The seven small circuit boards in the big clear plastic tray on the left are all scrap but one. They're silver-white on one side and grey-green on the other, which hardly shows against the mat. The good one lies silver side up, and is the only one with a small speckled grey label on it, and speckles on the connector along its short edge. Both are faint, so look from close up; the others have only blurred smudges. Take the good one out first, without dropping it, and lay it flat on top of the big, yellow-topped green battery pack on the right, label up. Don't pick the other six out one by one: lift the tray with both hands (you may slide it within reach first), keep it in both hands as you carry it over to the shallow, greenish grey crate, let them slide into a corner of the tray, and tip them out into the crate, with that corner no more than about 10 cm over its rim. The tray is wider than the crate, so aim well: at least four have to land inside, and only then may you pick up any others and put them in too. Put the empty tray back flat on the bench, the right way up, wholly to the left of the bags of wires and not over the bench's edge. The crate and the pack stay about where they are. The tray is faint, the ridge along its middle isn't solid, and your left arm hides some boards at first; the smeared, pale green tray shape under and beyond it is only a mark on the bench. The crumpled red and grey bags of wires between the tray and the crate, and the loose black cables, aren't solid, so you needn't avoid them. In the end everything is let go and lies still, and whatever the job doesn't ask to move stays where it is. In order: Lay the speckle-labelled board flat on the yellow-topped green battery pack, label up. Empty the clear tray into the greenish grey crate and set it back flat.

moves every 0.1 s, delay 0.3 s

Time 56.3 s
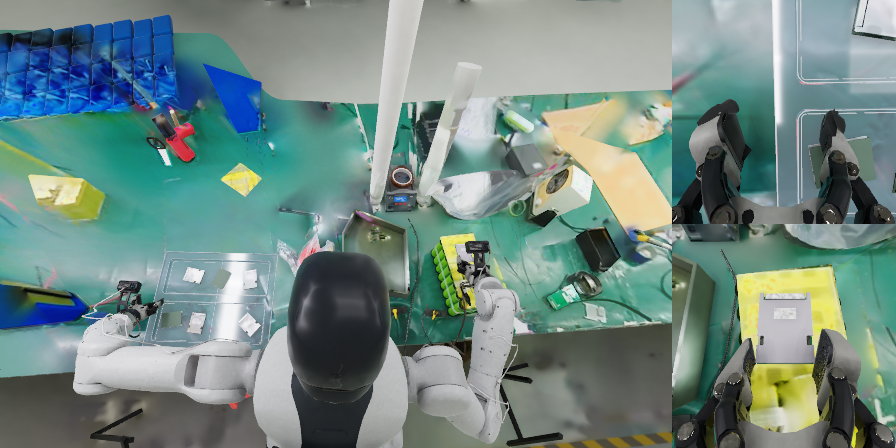C565 R610788349498563578600500503057e590767226 L318822319503579561600500496068e360710259

R499508499 L499507499
R499508499 L500507500
R499507499 L500506500
R499506499 L500505500
R498506499 L500505500
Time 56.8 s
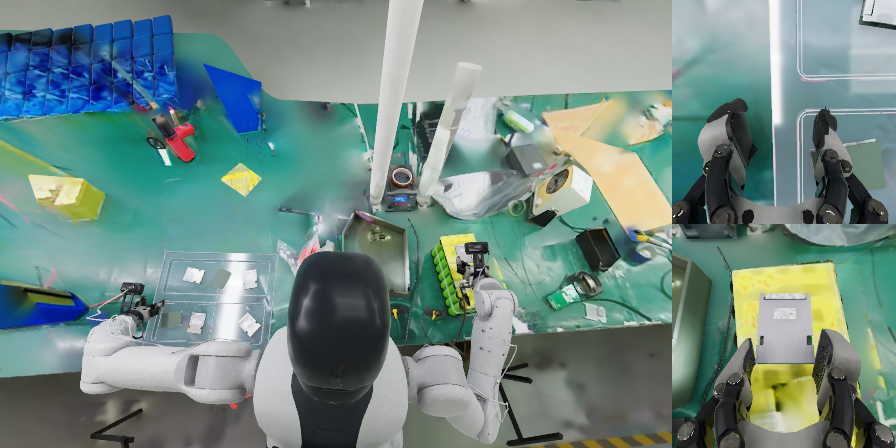C565 R610791349498563578600500503057e589768226 L318827318503579561600500495057e360714259

R498506499 L500505500
R498505499 L500503500
R499503499
R499502499
R499502499
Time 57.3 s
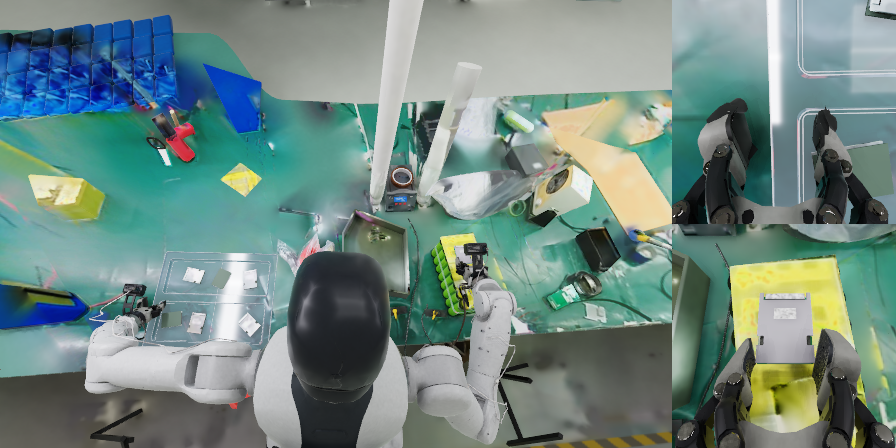C565 R610793349498563578600500503057e589768226 L318830318503579561600500495057e361717259

R499502499
hold
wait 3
R500500500500500501516 L500500501500500500460
R500500500500500501516 L500500501500500500460
R500500500500500500514 L500500500500500500460
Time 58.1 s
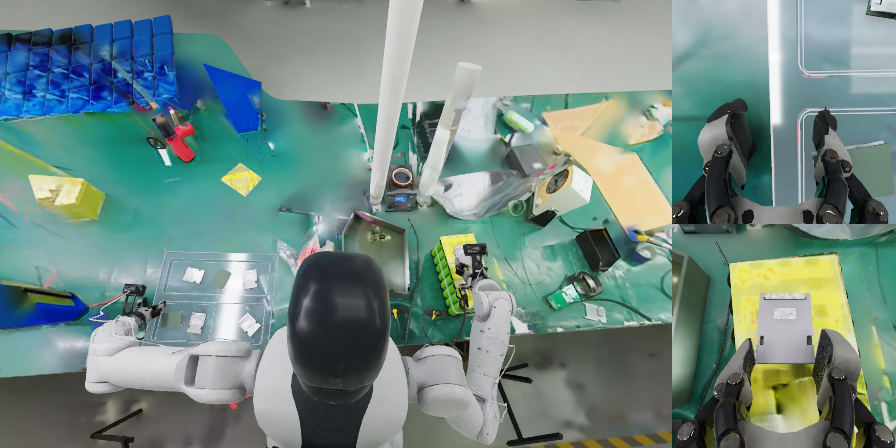C565 R610794348498563578600500503057e588768225 L318830318503579561600500496057e361717259

L500500500500500500476
L500500500500500500489
L500500500500500500489
L500500500500500500489
R500492499 L502498501
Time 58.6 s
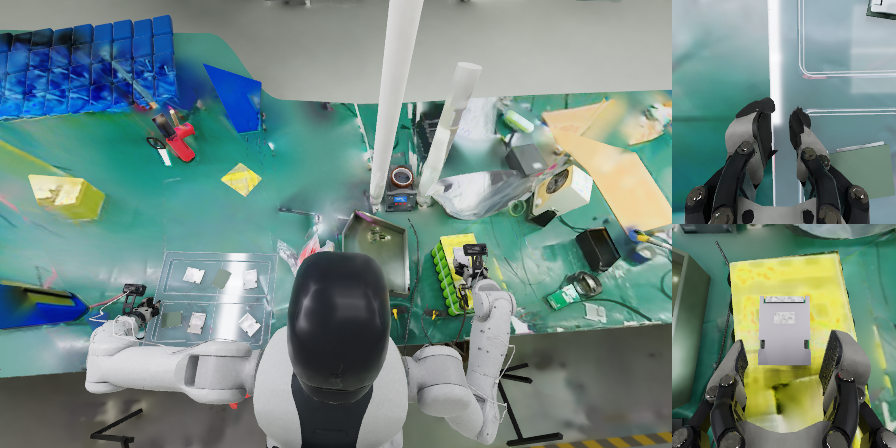C565 R610794348497563577600500503072e588768225 L318830318503579561600500495012e361717259

R500485498 L503496501500500501490
R496476498 L506494502500499501490
R490472498499499499500 L509494503501499501490
R479481503498496499500 L513496505501498501490
R471492509498495498500 L516498506
R466502510497494499500 L520499507500498499490
R465504510497494499500 L520499508
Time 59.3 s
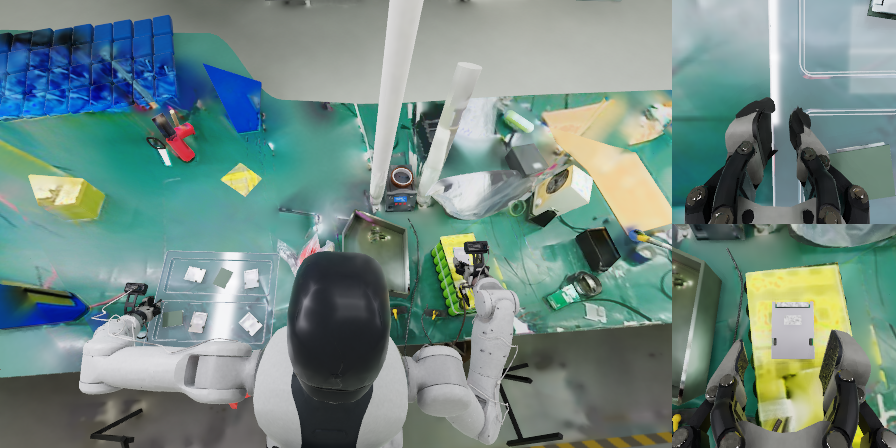C565 R607785347496564576600501504072e590767226 L320828319500579561600503497012e360713259

R466505510497495498500 L522498510501498499490
R466505511497495498500 L523498511501497499490
R465505511497494499500 L525498512501497499490
R466505510497494499500 L526498512501497499490
R466505510497494499500 L526498512
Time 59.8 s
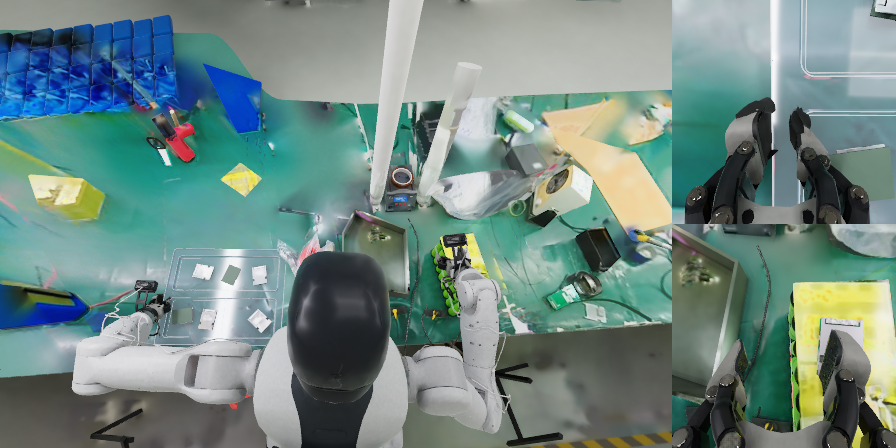C565 R591787352492569572599499512072e592768232 L329828321498579561600503500013e360708259

R466505511497495499500e508498521 L526498512501498499490
R467506511497495498500e509497523 L525498512501497499490
R467506510496494498500 L526498511501497499490
R467506510496494498500 L526497511501497499490
R467505511497495498500 L526498512501497499490
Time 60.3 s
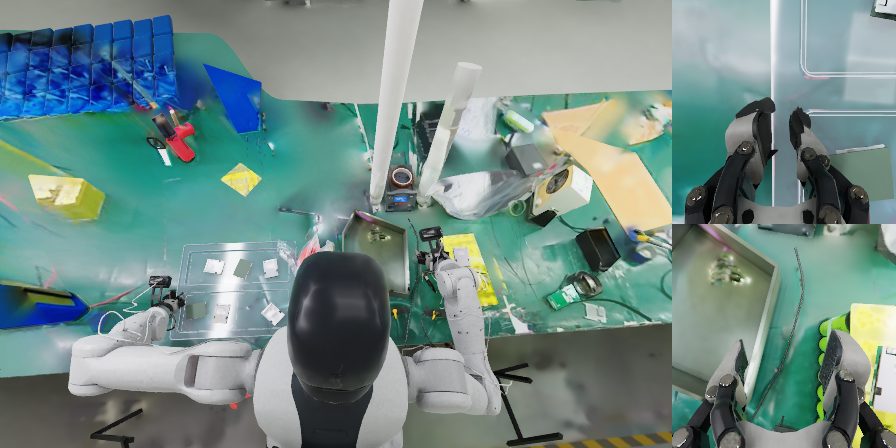C565 R573790357486573567598499521072e593769242 L341828325495579561600503505013e360705259

R466506510497495499500 L525498512
R466506510497495500500e501498526 L526498512501498499490
R466506510497495499500e501496527 L524498510501497499490
R468506510497494498500 L524498510501497499490
R467506511497495499500 L521498509
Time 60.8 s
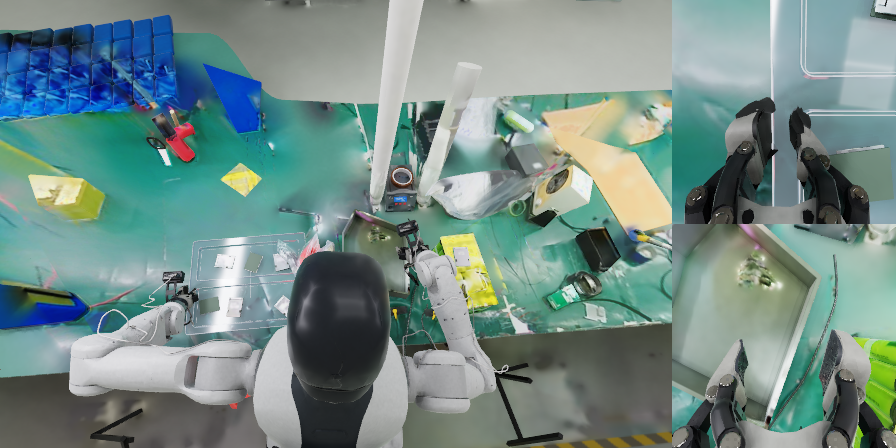C565 R557793362482577561595498530072e592770254 L352828329492579561599503510013e360705259

R467505511497495499500 L520498510501498499490
R466505510497495499500e492496529 L517498508
R466505510497495499500e494494530 L517498508
R468506510497495498500 L514499507501499499490
R467506510497495498500 L513499507501498499490
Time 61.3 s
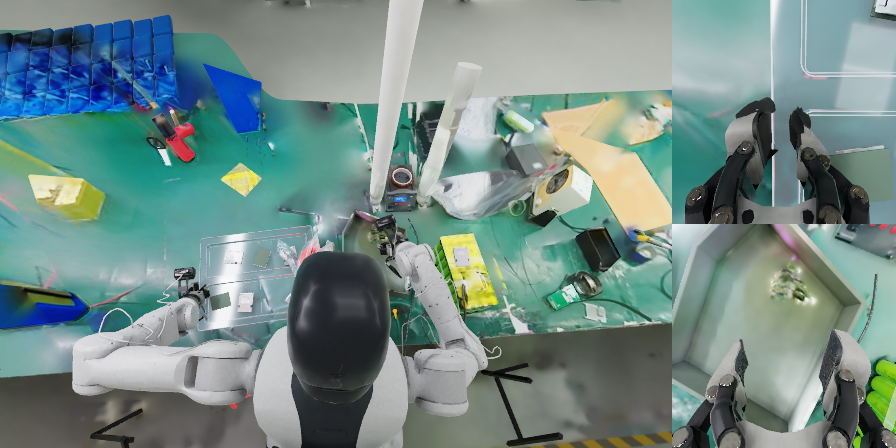C565 R542796366479581555593499538072e588770266 L361828332489579560599503514013e360707259

R466507509496496498500 L511498506
R466507509496497499500e485493527 L509498505
R466507508496497499500e487491527 L506498504
R468507508497497498500 L504498503
R467508506496498498500 L502498503
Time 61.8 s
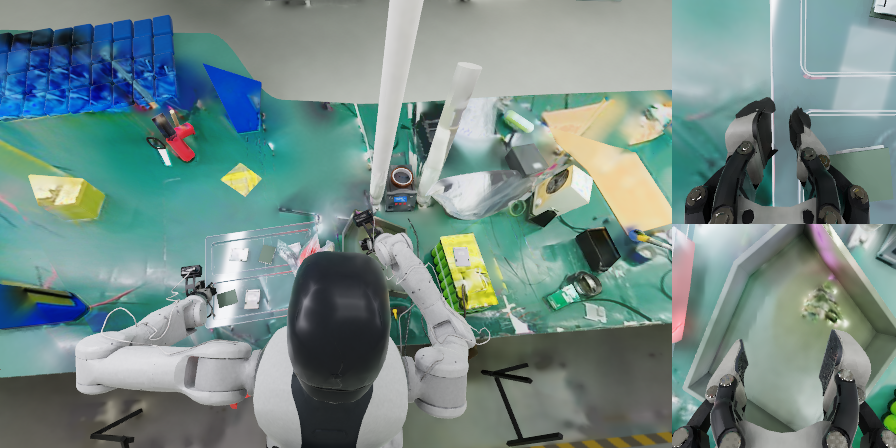C565 R523800371476585547589500545072e580769280 L367828334488579560599502516013e360709260

R467509505495499498500 L502498502
R467509504495500498500e478489523 L502498502
R467509504495501498500e478487523 L501499502
R468509503496502497500 L500499502
R467510501495504497500
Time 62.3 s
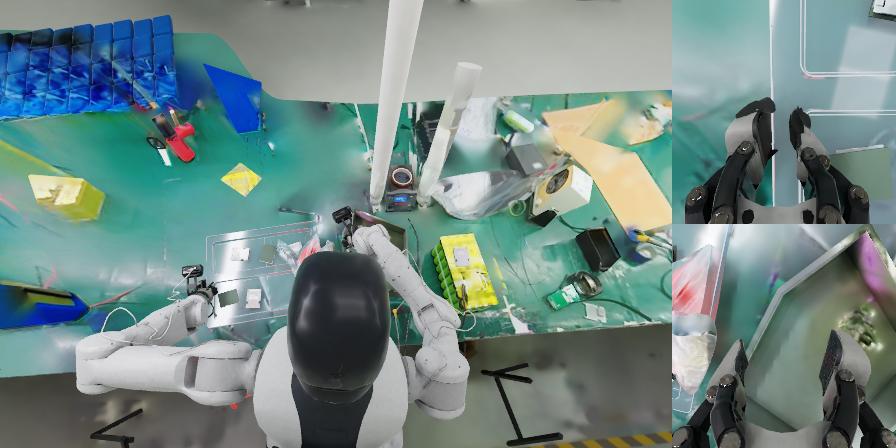C565 R506804374477589540588501548072e569766291 L368828335489579560599502516013e360709260

R467512497494505497500
R468512496494506496500e468486516
R469514496493507496500e467484515
R471515498494507496500
R475521497494508497500
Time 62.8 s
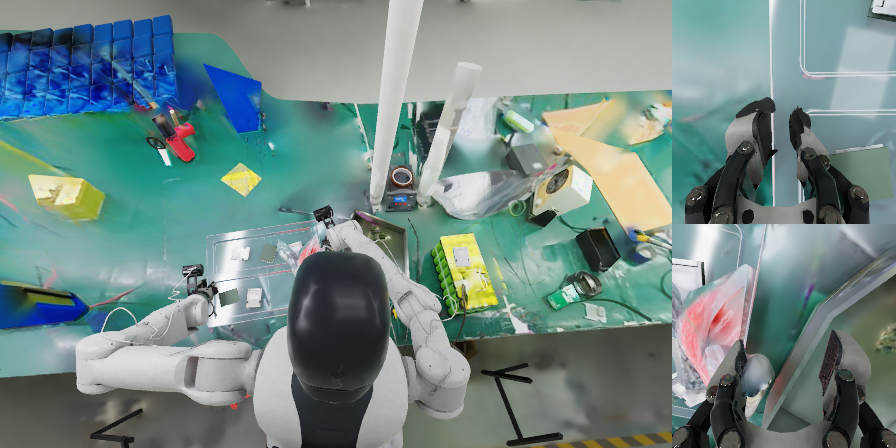C565 R490809374483593532591502541072e555761299 L368828335489579561599502516012e360709260

R479525497493508498500
R489517498495506498500
R495515499497505499500
R498518501497505499500e489491504
R499520499496505499500e489489504
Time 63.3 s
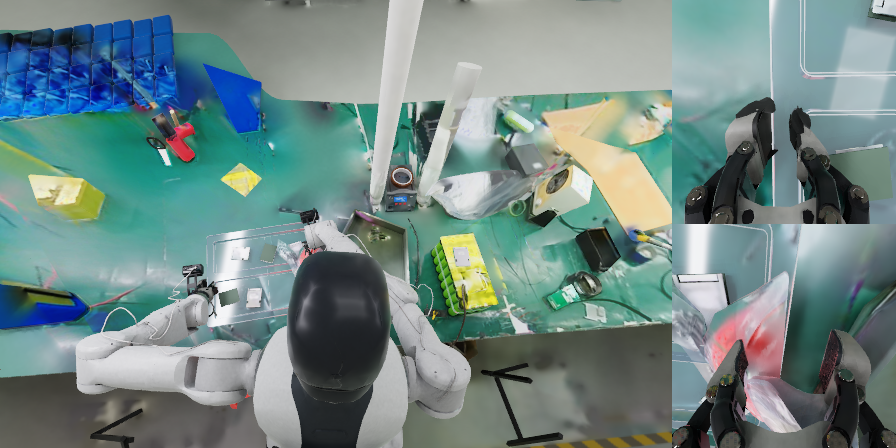C565 R477819373491597523596502529072e538755303 L368828335489579561599502516012e360709260

R501513502498504498500
R501511501499503499500
R501509501499502500500
R501509500499502500500
R501507500
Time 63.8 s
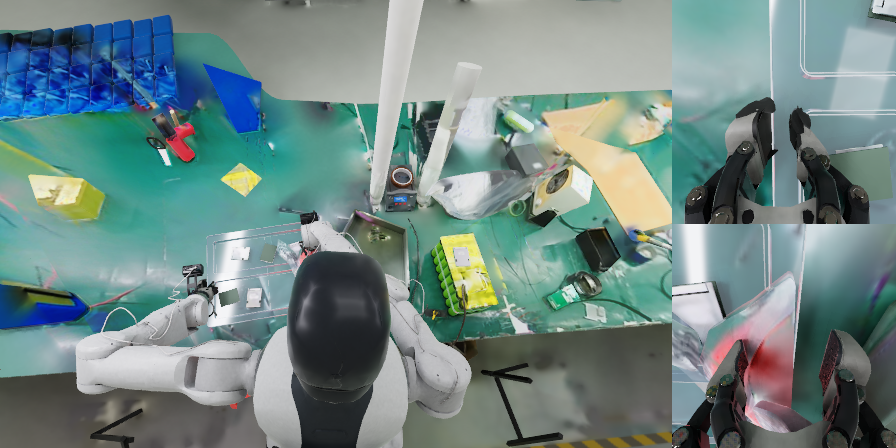C565 R475826372494598519598502521072e531751304 L368828335489579561599502516012e360709260

R500506500499502500500
R501506500
R501505500499501500500
R501505501499501500500e495492503
R500503501e496493503
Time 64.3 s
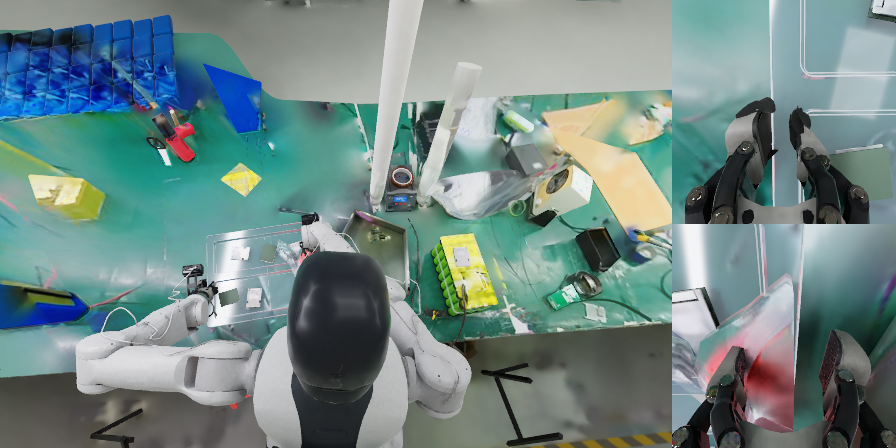C565 R475830372494598518598502518072e528750304 L368828335489579561599502516012e360709260

R503500503
R502500501
hold
R502501501
R503501501
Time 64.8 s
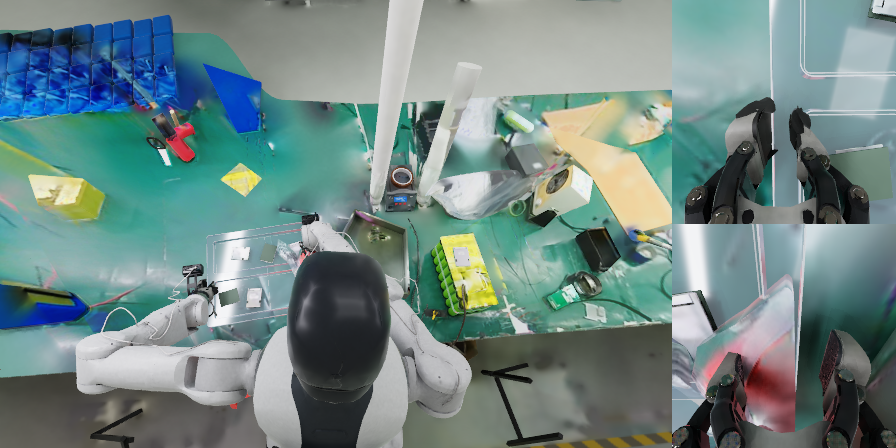C565 R475832372494598517598503517072e527748304 L368828335489579561599502516012e360709260

hold
hold
hold
hold
R500500500500501500460
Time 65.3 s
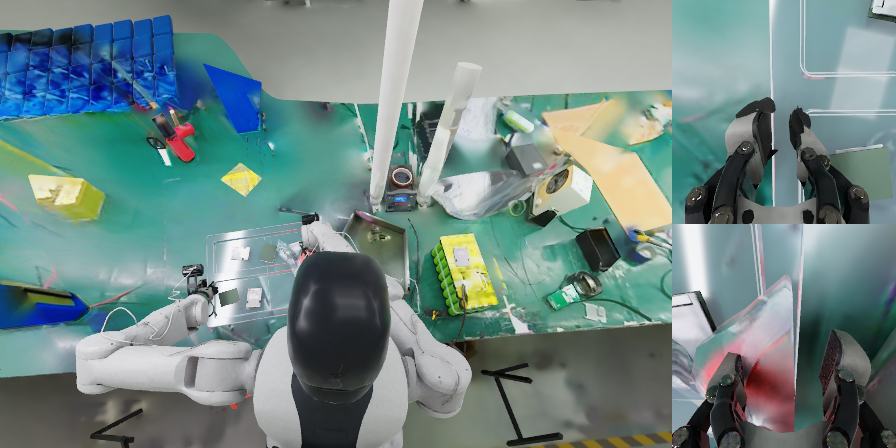C565 R475832373494598517598503517072e527748304 L368828335489579561599502516012e360709260

R500500500500501500460
R500500500500500500460
R500500500500500500460
R500500500500500500472
R501500500500500500489
R501501500500500500489
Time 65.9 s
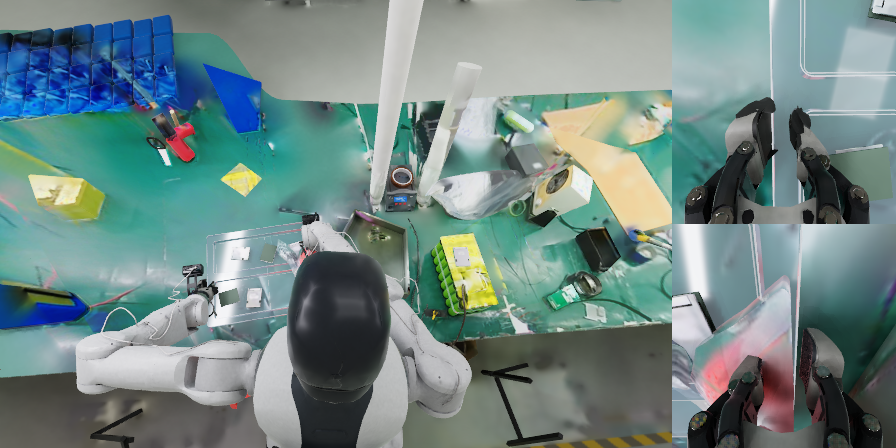C565 R475832373494598517599503517021e527748304 L369828335489579561599502516012e360709260

R501501500500500500489
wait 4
R501495500 L499494499
R501489500 L499489499
R502482502 L500480502
R504478503500501501490 L502475505500500502490
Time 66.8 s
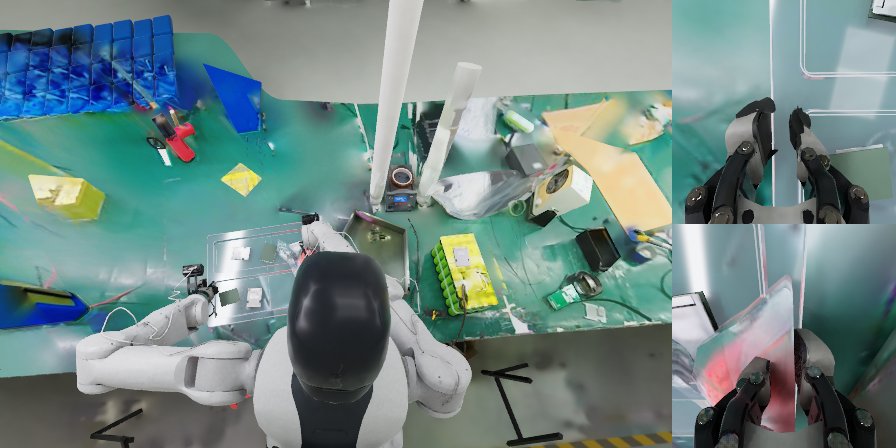C565 R475831372494598517599503517012e527748305 L369827335489579561599501516012e360708260

R507475506501502502490 L504469510501501503490
R509475507501502502490 L506467512501502502490
R510477508502502503490 L507467514501502503490
R511479509502502503490 L508467516501503504490
R512482508501503503490e523497507 L509468517501503504490
